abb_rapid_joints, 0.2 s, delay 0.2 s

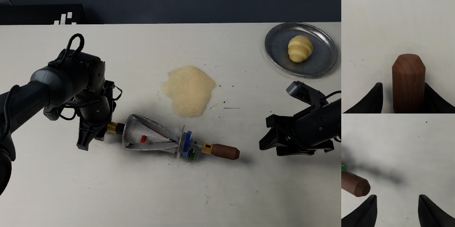R joints 7 106 -56 40 55 -22, 307 -199 69, 0 49 -87, -13 -86 -49, 41. L joints -11 120 -81 0 57 -94, 373 178 32, 0 4 -100, 96 -26 -1, 39. Camera 66 22 640, 49 -1 -87, -1 -100 0
T_ROB_R: MoveAbsJ [7.1,105.9,-55.9,39.8,55.0,-21.5], vmax, fine, tool0;
T_ROB_R: g_MoveTo 41.5;
T_ROB_L: MoveAbsJ [-10.6,119.9,-81.2,0.5,56.9,-93.6], vmax, fine, tool0;
T_ROB_L: g_MoveTo 39.3;

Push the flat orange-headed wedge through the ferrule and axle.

T_ROB_R: MoveAbsJ [0.9,103.5,-51.3,44.3,50.9,-1.3], vmax, fine, tool0;
T_ROB_R: g_MoveTo 41.6;
T_ROB_L: MoveAbsJ [-9.7,109.6,-60.7,2.7,27.5,-95.7], vmax, fine, tool0;
T_ROB_L: g_MoveTo 40.4;
